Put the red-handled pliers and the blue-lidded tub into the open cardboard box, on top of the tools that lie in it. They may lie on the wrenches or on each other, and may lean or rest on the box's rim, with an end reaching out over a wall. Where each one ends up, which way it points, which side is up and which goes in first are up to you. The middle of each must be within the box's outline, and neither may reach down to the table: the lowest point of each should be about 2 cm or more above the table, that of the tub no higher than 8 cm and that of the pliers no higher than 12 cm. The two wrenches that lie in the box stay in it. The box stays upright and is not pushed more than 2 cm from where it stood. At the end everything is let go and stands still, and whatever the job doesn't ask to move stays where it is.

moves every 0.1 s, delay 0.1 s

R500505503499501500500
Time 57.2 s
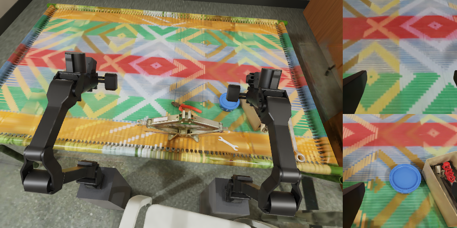C558 R581650372508564576600500490087 L433647387506562578600501492086

R501511505498501500500
R501525512495502501500
R503535518493504502500
R504547524491506502500
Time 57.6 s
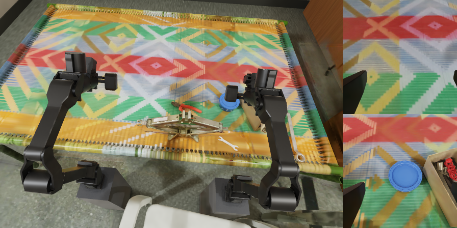C558 R581657376508568573599500489086 L433647387506562578600501492086

R504553527490506502500
R503557529489506502500
R504557529490506503500
R504549525491506502500
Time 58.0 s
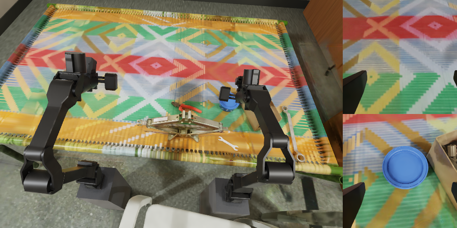C558 R582678386512578562598500481086 L433647387506562578600501492086

R503542522492505502500
R502527515495503501500
R501517510497502501500
R501507505
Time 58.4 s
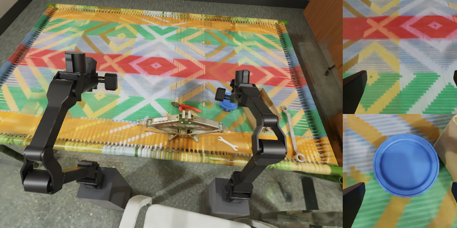C558 R583693394514584553597500475086 L433647387506562578600501492086

R500502502
hold
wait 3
R500506499
R500510498501500499500
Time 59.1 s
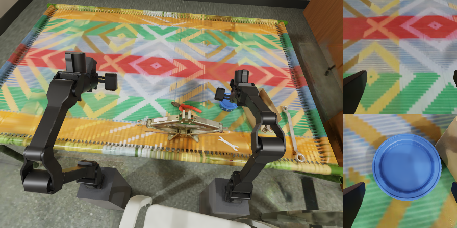C558 R584695394514584552597500474086 L433647387506562578600501492086

R499524495503501499500
R498534493504501499500
R498538495504501499500
R499535497504501498500
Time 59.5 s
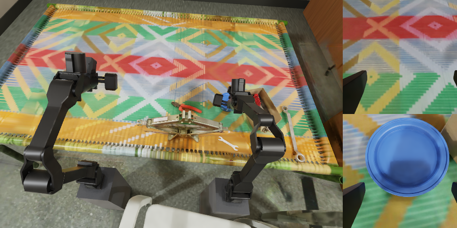C558 R583705392516582555596500473086 L433647387506562578600501492086

R501529504
R503522511
R504513514
R504508514
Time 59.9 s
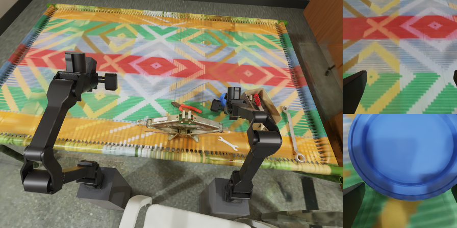C558 R584716394517580557596499472086 L433647387506562578600501492086

R503504511
R502503510
R501501506
R500500502
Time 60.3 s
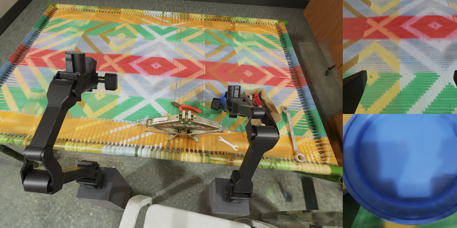C558 R585718398517580557596499472086 L433647387506562578600501492086

hold
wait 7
R500501500500500500484
R500500501500500500484
R500500500500500500487
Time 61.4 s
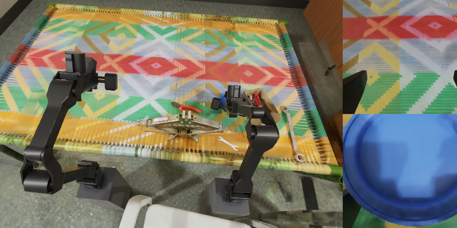C558 R585718399517580557596499472083 L433647387506562578600501492086

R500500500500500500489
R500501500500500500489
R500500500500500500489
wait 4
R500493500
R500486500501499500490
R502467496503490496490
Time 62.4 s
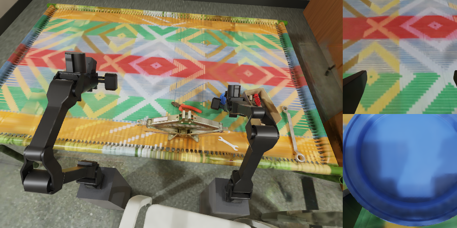C558 R585717398517580557596499472082 L433647387506562578600501492086

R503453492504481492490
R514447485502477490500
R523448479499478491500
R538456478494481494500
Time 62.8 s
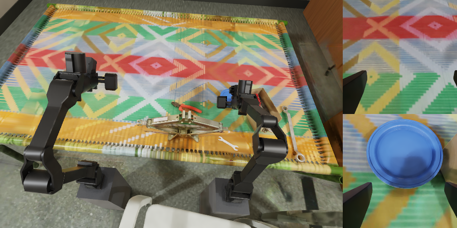C558 R587702396511577563599492493072 L433647387506562578600501492086

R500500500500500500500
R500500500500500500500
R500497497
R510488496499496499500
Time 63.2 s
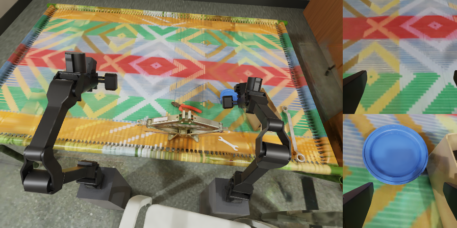C558 R593694392506578562599488505069 L433647387506562578600501492086

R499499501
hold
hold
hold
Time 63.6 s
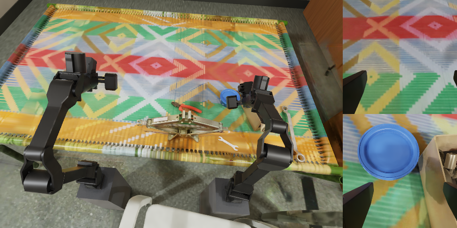C558 R595692391506578562599487507069 L433647387506562578600501492086

hold
R497502502501504498517
R493503504501507496517
R485510508502515495506
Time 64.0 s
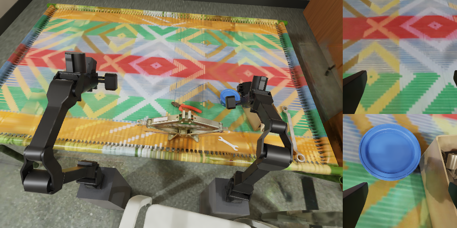C558 R594692392508578562599486505084 L433647387506562578600501492086

R478516512504522495500
R475527515503528504500
R476533516503531513500
R485535511502524516500
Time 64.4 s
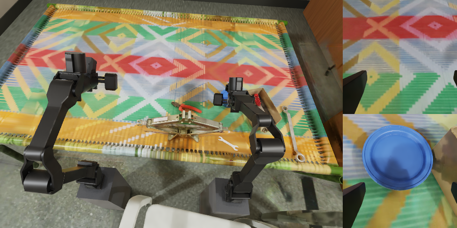C558 R585700397528576559595486474086 L433647387506562578600501492086

R492535505500516514500
R503530507499507508500
R505525512500502503500
R507516515
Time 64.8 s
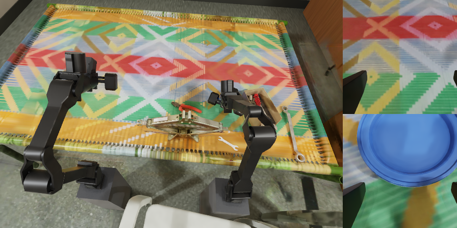C558 R582714400527581553589500455086 L433647387506562578600501492086

R507512514
R507506512
R506504510
R503502506
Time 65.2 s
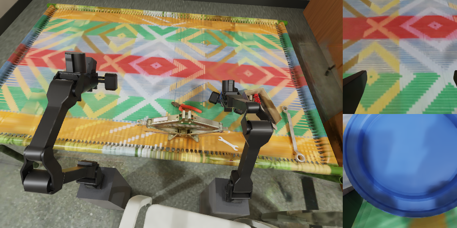C558 R585718405527580553589500455086 L433647387506562578600501492086

R501501503
hold
hold
hold
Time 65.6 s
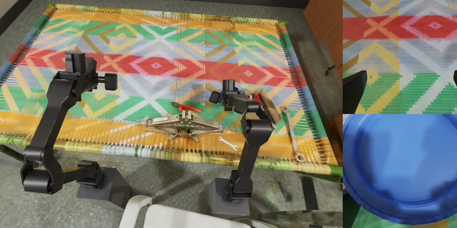C558 R585719406527580553589500455086 L433647387506562578600501492086

hold
R500499500500500499485
R500499500500500500484
R500500500500500500488
R500500500500500500490
R500500500500500500490
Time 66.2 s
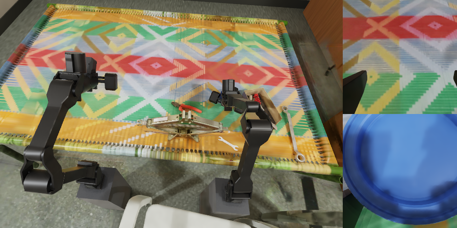C558 R585719406527580553589500455081 L433647387506562578600501492086

R500499500500500500490
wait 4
R499497500
R498493500
R498490499
R498490499
R499494500
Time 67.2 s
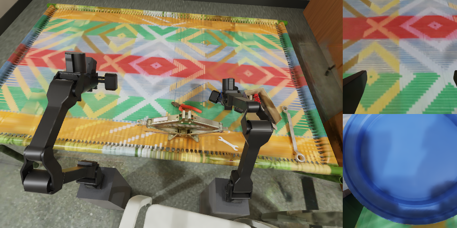C558 R584716405527581553589500455081 L433647387506562578600501492086

R500498500
hold
hold
R499495500
R498491500
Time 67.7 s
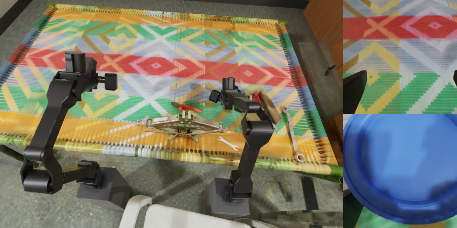C558 R584715405527581553589500455081 L433647387506562578600501492086

R497480498501499499490
R496470498501498499490
R500461492501489497490
R506455487501481494490
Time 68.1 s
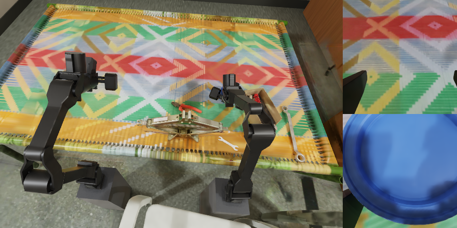C558 R583708405527580554590500456081 L433647387506562578600501492086

R518459481499479494490
R526464479497480495490
R536473477495481496490
R540479477494482497490
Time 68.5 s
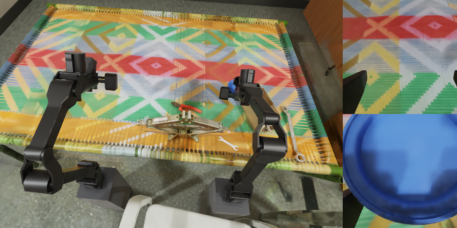C558 R592690397516580559598492484080 L433647387506562578600501492086

R543488478492484500490
R545493479490485501490
R546499480488486503490
R546505480487487505490
